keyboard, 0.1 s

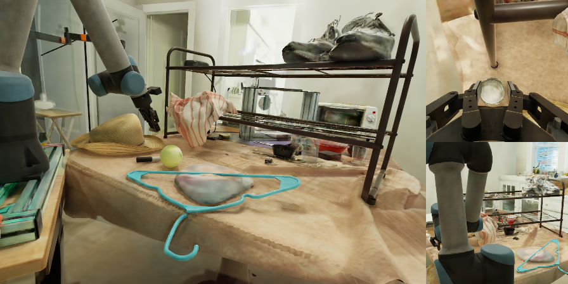R -248 176 977, 34 90 28, 63 0 -78, 41. Camera 232, 2 23 97, 100 -8 0

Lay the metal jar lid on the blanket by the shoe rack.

> f2 x40
